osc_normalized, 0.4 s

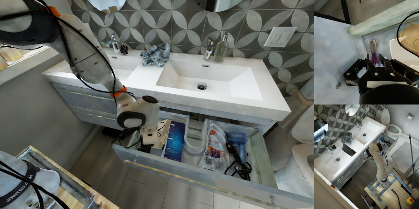R 333 -275 -228, -32 2 -95, 94 -12 -32, 42. Camera 122 -491 451, 61 35 -71, 45 -89 -5

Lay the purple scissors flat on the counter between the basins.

[-0.010, 0.005, -0.017, -0.014, -0.001, -0.015, 0.07]
